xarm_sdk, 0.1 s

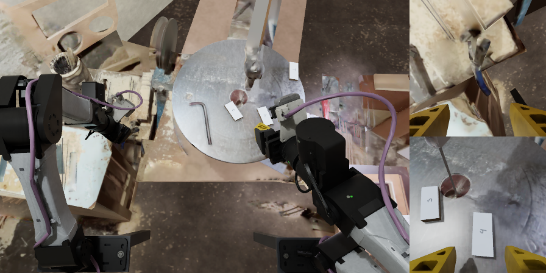R 280 -145 32, 73 29 -62, 37 -93 1, 41. L 365 287 -289, 16 -9 -98, -58 -82 -2, 52. Camera 81 7 627, 27 -1 -96, 1 -100 1
right.set_servo_cartesian([280.4, -144.7, 32.4, 179.5, -51.9, 22.3])
right.set_gripper_position(370)
left.set_servo_cartesian([365.4, 287.2, -289.1, -178.9, -10.8, -35.5])
left.set_gripper_position(464)

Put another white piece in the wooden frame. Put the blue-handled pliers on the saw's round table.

right.set_servo_cartesian([285.8, -130.8, 46.6, 180.8, -57.8, 16.6])
right.set_gripper_position(375)
left.set_servo_cartesian([371.4, 283.6, -316.1, -179.5, -12.3, -38.3])
left.set_gripper_position(468)
